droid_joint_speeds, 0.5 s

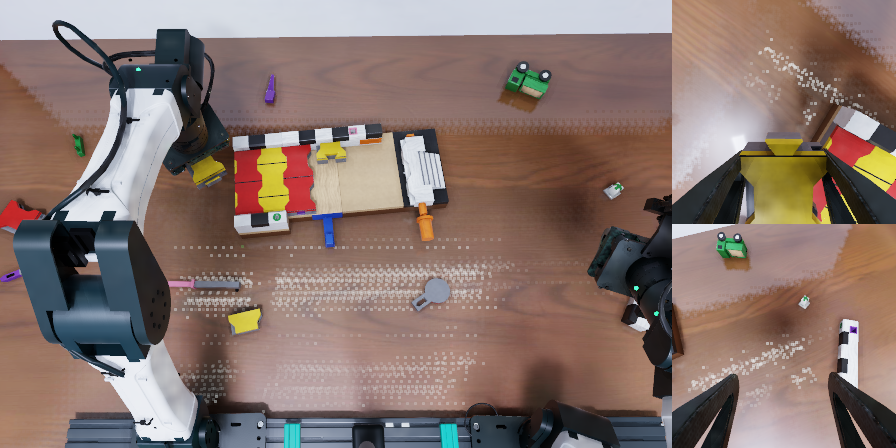R joints -18 48 45 -42 1 0, 247 -338 205, 67 -24 -70, -33 -94 1, 63. L joints -2 117 98 -60 -10 -33, 436 277 118, 21 18 -96, 56 -83 -3, 52. Camera 54 30 794, 35 2 -93, 0 -100 -2

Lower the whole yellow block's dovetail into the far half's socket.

[0.00, 0.00, 0.00, 0.00, 0.00, 0.00, 0.32, -0.25, 0.11, 0.15, -0.03, 0.02, 0.02, 0.88]
